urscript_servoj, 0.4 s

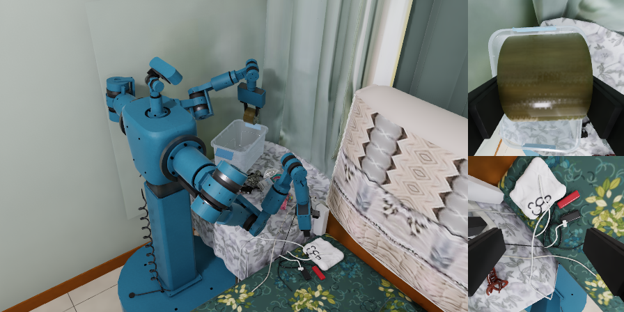R joints 134 -108 92 115 -29 -142 -153, 385 -418 169, 25 -1 -97, -66 -73 -16, 72. L joints 6 99 -45 -42 -34 112 -57, 657 287 286, 17 18 -97, 41 -91 -9, 57. Camera -543 -1209 1314, 48 67 -56, 81 -59 0
servoj([2.3353, -1.8899, 1.6057, 2.0088, -0.4997, -2.4742, -2.6730]) # right
rq_move(0) # right
servoj([0.1057, 1.7238, -0.7910, -0.7283, -0.5892, 1.9520, -0.9920]) # left
rq_move(54) # left

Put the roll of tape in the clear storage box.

servoj([0.1317, 1.7143, -0.9279, -0.6752, -0.4348, 2.0148, -0.8840]) # left
rq_move(200) # left
